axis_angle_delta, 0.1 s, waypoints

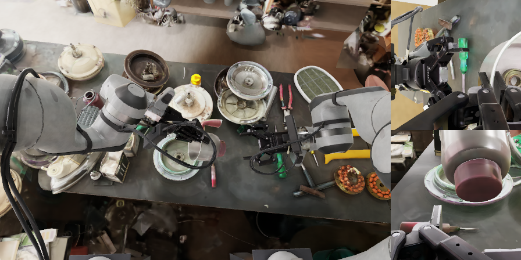R 411 -182 117, -2 98 -22, 100 2 1, 84. L 409 -47 181, -32 -82 -47, 2 49 -87, 7. Camera 131 9 859, 42 -3 -91, -2 -100 3

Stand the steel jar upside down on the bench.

right position: 0.2 1.0 -0.1; rotation: 0.52 0.38 -0.76 1.5; gripper: 8.3
left position: 0.1 0.7 -0.3; rotation: -0.73 -0.42 -0.53 2.9; gripper: 0.0
